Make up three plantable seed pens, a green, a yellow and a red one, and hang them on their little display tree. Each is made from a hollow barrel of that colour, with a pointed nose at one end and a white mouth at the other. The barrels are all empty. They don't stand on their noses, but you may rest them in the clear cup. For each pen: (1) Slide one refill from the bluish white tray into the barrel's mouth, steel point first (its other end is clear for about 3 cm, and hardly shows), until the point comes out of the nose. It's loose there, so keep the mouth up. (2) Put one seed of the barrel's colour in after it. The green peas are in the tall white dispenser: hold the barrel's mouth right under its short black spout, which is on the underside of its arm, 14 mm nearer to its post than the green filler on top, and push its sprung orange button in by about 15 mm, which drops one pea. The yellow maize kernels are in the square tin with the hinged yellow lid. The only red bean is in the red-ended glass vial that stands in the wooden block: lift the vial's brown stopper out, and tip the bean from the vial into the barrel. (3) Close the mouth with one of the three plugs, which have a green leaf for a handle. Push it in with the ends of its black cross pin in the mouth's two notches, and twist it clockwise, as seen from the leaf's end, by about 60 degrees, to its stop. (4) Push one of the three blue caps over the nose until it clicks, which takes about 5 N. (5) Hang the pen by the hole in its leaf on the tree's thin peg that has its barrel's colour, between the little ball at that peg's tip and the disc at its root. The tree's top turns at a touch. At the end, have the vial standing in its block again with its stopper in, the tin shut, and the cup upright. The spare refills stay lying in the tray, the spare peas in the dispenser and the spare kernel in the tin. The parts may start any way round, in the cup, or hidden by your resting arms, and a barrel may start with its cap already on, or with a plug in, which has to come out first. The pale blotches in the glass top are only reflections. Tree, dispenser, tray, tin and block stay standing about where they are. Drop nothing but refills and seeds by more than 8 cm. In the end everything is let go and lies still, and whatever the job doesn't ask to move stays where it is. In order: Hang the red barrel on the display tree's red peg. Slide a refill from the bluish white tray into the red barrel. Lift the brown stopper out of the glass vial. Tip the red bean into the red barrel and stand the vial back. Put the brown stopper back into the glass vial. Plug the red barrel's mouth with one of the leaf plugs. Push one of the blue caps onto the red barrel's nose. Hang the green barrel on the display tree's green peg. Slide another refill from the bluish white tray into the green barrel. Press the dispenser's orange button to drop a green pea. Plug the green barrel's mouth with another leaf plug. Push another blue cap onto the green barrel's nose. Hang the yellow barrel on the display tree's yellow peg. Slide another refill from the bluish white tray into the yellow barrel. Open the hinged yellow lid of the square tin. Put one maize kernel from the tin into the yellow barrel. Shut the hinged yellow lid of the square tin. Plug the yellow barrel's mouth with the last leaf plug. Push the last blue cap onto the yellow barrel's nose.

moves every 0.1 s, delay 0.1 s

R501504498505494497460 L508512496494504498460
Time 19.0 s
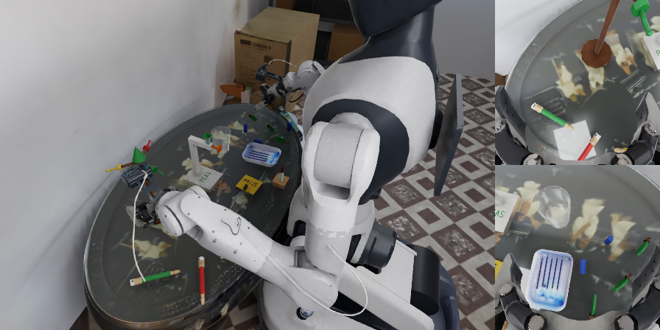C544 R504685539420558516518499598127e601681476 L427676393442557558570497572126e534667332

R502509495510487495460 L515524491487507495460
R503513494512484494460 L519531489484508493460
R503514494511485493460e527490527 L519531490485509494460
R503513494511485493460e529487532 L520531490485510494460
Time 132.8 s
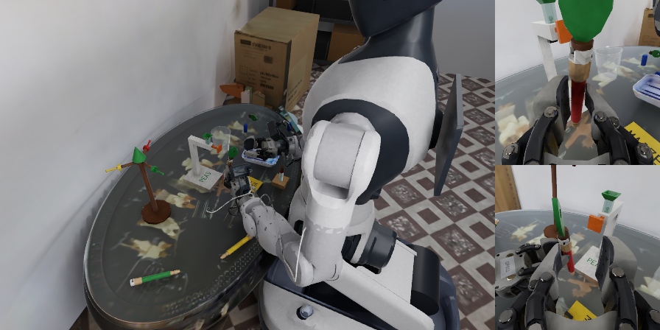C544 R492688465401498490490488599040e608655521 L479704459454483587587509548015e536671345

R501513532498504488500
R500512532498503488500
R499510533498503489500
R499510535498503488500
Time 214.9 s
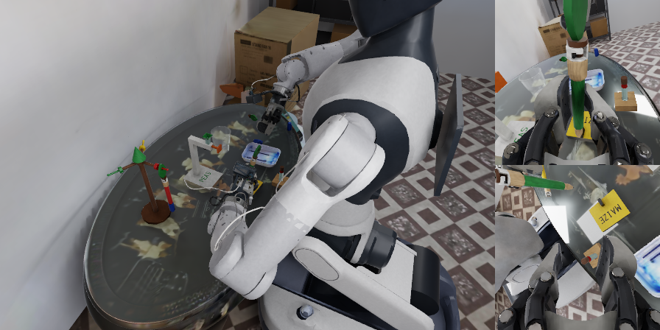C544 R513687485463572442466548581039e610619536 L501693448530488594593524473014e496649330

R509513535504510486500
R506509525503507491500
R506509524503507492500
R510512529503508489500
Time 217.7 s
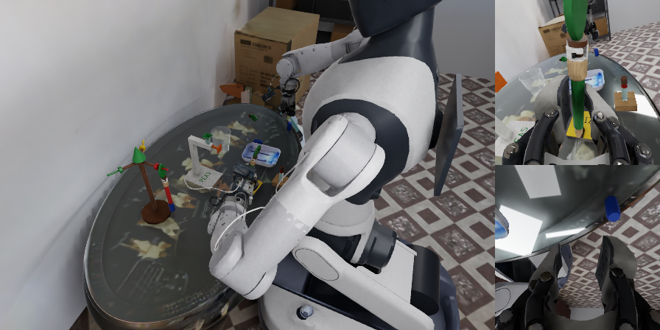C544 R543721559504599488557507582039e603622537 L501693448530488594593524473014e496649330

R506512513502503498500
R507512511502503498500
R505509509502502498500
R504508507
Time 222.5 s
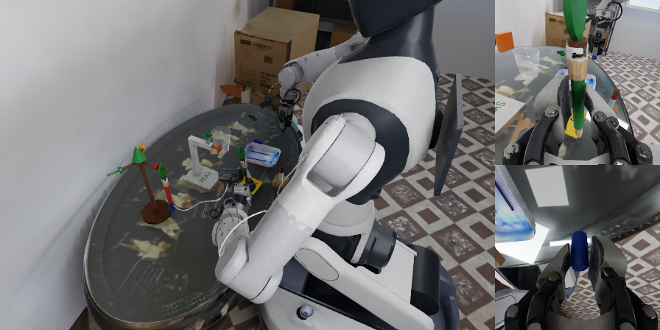C544 R537724544492599488553514584020e608622536 L495695446516484597597482481014e499651329

R483489466499495509490 L495502499499497489490
R489492477499497506490e508503498 L497502499499498492490
R490493475499496505490e507504498 L496501499499498492490
R487492471499496507490 L495501499499498490490
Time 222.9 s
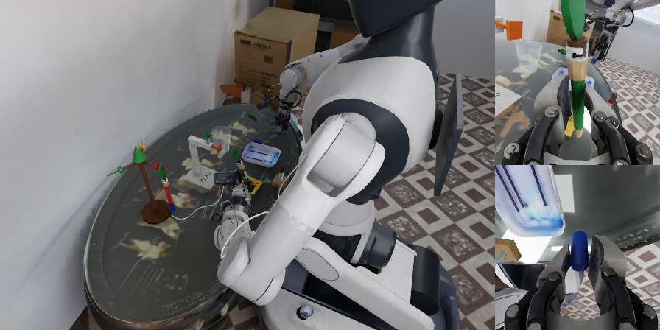C544 R532721533484598487547520586020e611622535 L493696446510484598594468485014e500652328

R485490465499494509490 L494501499499498489490
R491493476499496506490 L496501499500498492490e507504497
R491493476499496506490 L496501499500498492490e508504497
R488492472500496508490 L495502499499497489490
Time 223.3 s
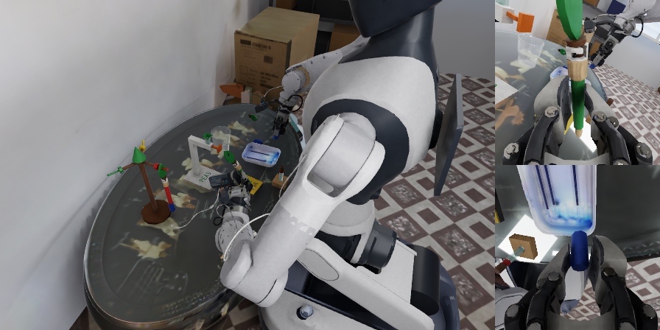C544 R527718522475595484539525589020e613622535 L491696445505483598589456488014e502652327

R486490465499494509490 L493502498499497488490
R491493475499496506490 L497500499500498493490
R492494476500496506490 L496501499500498493490
R490493471500495509490 L495501499500498489490
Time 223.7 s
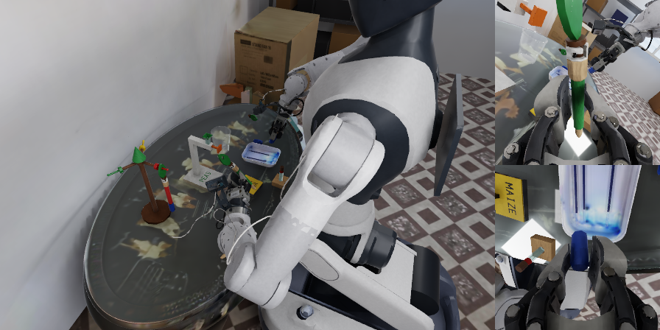C544 R522715511466592482531529591020e614622535 L489697444499484599582444492014e503653327

R489491464500494510490 L494502498500497488490
R494495476500496506490 L497501499500498493490
R493494475500496507490 L497501499500498492490
R490492470500495510490 L494501499500498489490
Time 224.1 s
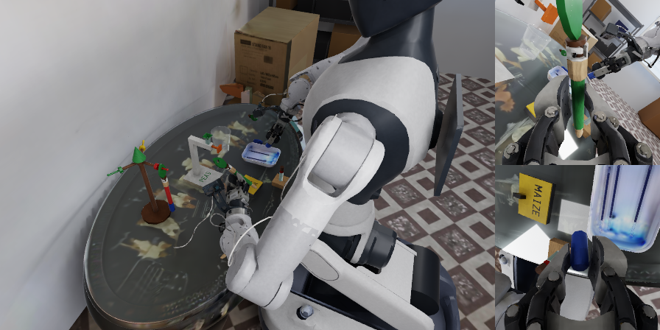C544 R518712501456588480521532592020e614623534 L487698444493484599574433494014e504653326

R490491461500493511490 L494501498500497488490
R495495475500495506490 L497500498500498493490
R495495475500496507490 L498501498500499492490
R491493471502495512490 L494502498500497488490
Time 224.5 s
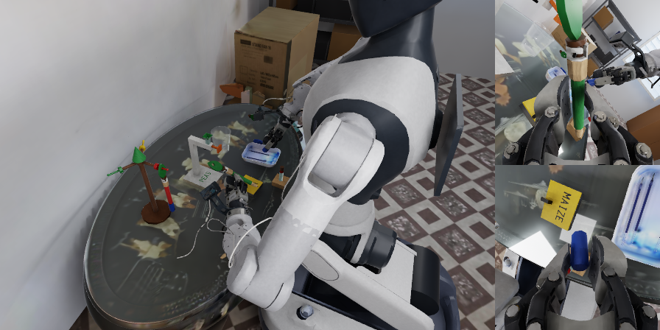C544 R514708490445581478510533594020e613625534 L484699443487486598563422497014e505653325

R493493465501494511490 L495502498500497488490
R495493466501494512490 L496502498501497487490
R494492465502493515490e499514497 L494502498501497485490
R498496471501495510490e500513497 L497502498500498489490
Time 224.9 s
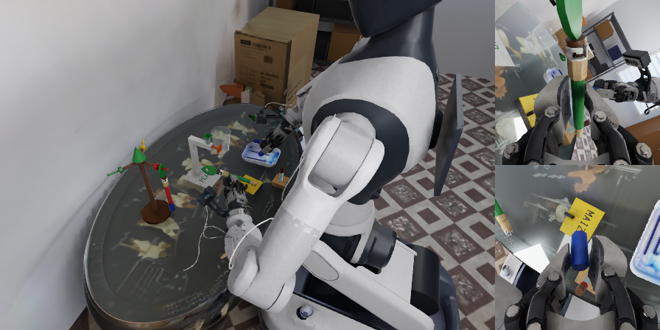C544 R511705478434571475497530595020e612627534 L482700442480488597549413499014e505653325

R498495472501496511490 L496501498500497488490
R495492470504495516490 L493503498501496484490
R501494465504494517490 L494503497502496482490e506501496
R503495467504494517490 L493503497502496482490e507501495
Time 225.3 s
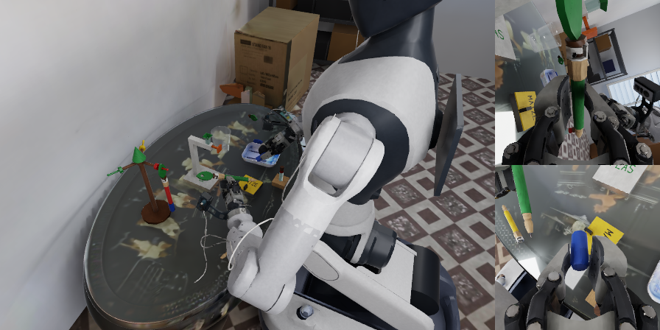C544 R509702467422556474485524596020e611633533 L479701441473492596529404500014e505652324

R506497472504495517490 L492502497502495482490
R507499477505496516490 L491501497502495482490
R506503487503498508490 L496500499502497490490
R507502489503498509490 L496500499502497491490
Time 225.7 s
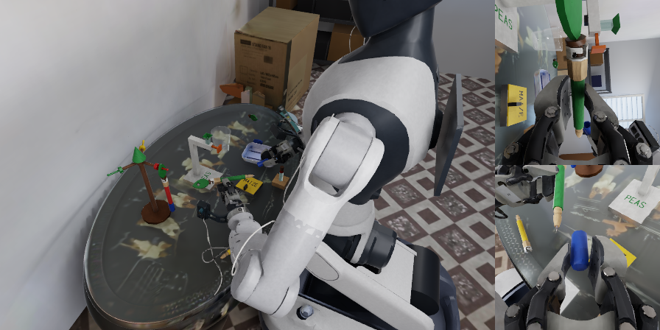C544 R510700457412538471474513596020e609638531 L475703440465497593505400499014e507652322

R506498490504498514490 L494502498502496487490
R508503489503498510490 L496501499502498489490
R502504493502499505490 L498499500501500496490
R496502495502500503490
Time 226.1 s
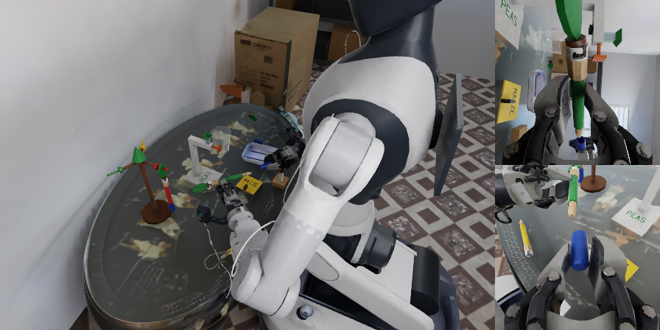C544 R512699453408526470470504595020e608642529 L474704439461500592491401496014e507652322

R494501495502500503490 L499498500e505502498
R494501494501499504490e499510495 Le506502498
R495501495501499504490e499509495
R494501497501500503490 L500499501
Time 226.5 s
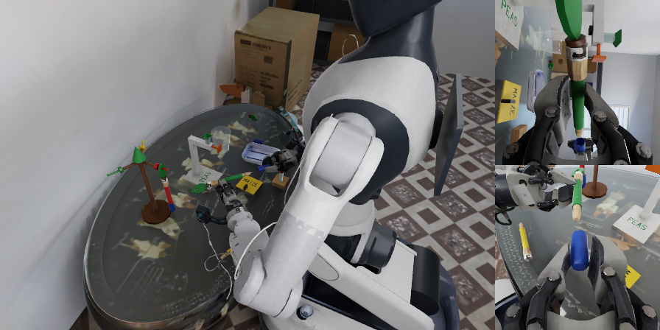C544 R510700451407522470469501595020e606645528 L473704439461500592491401496014e508653321

R495500498 L501499502
R497499499 L501499501
hold
hold
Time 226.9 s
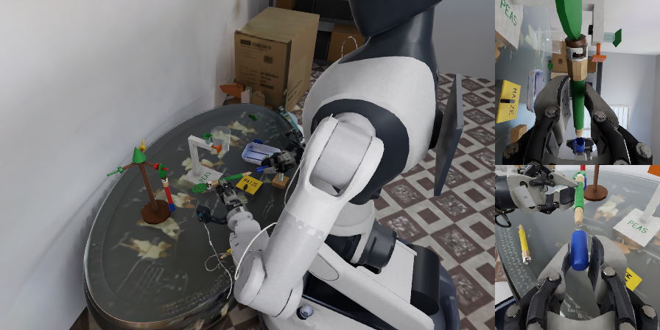C544 R509700450407521470469500595020e605647527 L474704439461500592491401496014e508653321

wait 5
R498501499
R495501497
R493502497
R493502498
R495502499
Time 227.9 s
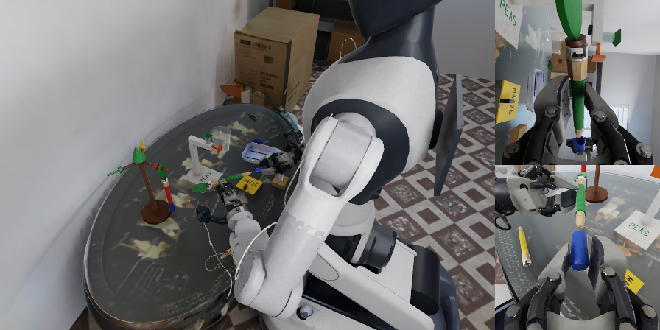C544 R507700449407520470469499595020e604649526 L474704439461500592491401496014e508653321

R495501499
R494501499
R494501500
R494501500
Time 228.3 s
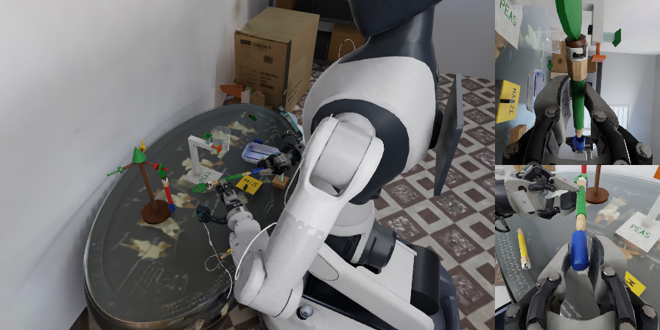C544 R505700448407520470469499595020e602650526 L474704439461500592491401496014e508653321

R494502499
R495501499
R495501499
R494501499
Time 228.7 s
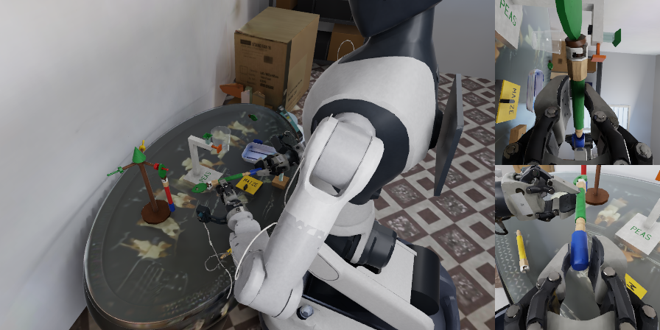C544 R503701448407520470469499595020e601651525 L474704439461500592491401496014e508653321

R495501499
R495501499
R494502499
R494501499
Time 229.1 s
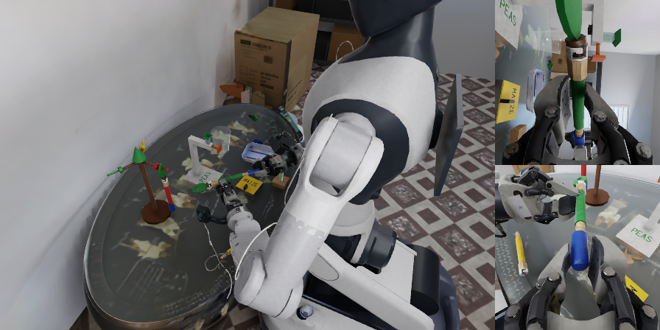C544 R501701447407520470469499595020e599652525 L474704439461500592491401496014e508653321

R495501499
R494501498
R495501498
R497501499
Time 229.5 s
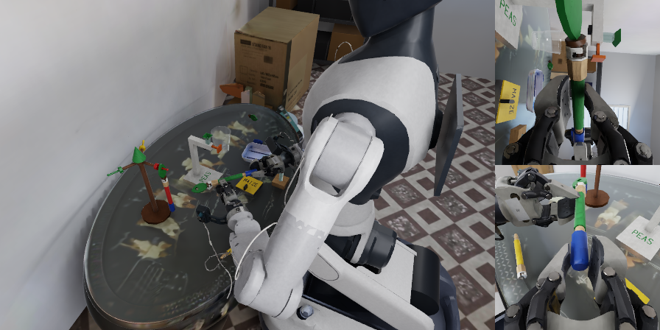C544 R499701447407520470469499595020e598653524 L474704439461500592491401496014e508653321

hold
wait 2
R496501499
R493501498
R492501498
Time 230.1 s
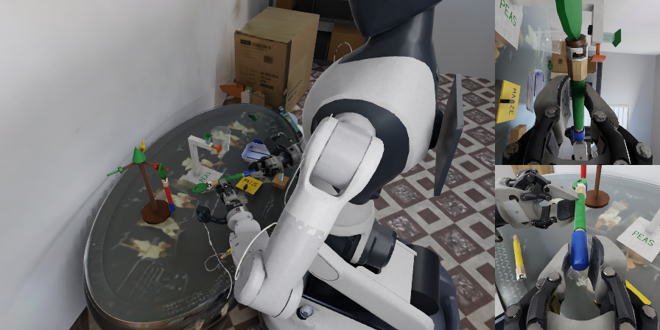C544 R497701446407520470469499595020e597653524 L474704439461500592491401496014e508653321

R496500499
R496500499
R494500498
R492500498 L501499502
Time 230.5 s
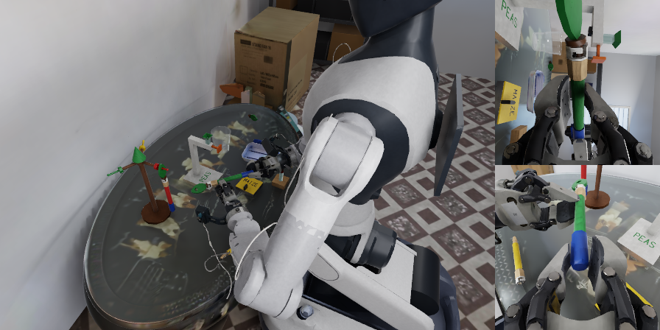C544 R495702446407521470469499595020e595654523 L473704439460500592491400496014e508653321

R493500498 L503498503
R495499499 L505498503
R497499499 L507498504
R498498499 L508497504
